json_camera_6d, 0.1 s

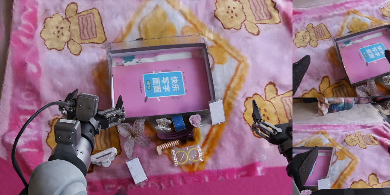R 304 2 868, -12 -79 60, 99 -12 5, 100. L -112 -11 868, 13 -55 83, 99 15 -6, 100. Camera 1064, 0 -38 -93
{"right": {"position": [0.304, 0.002, 0.868], "rotation": [-0.030, -0.603, -0.797, 0.992, -0.116, 0.051], "gripper": 0.100}, "left": {"position": [-0.112, -0.011, 0.868], "rotation": [0.089, -0.823, -0.561, 0.987, 0.148, -0.060], "gripper": 0.100}}

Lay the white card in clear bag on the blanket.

{"right": {"position": [0.301, 0.002, 0.874], "rotation": [-0.033, -0.615, -0.787, 0.991, -0.122, 0.054], "gripper": 0.096}, "left": {"position": [-0.112, -0.011, 0.868], "rotation": [0.089, -0.823, -0.561, 0.987, 0.148, -0.060], "gripper": 0.100}}
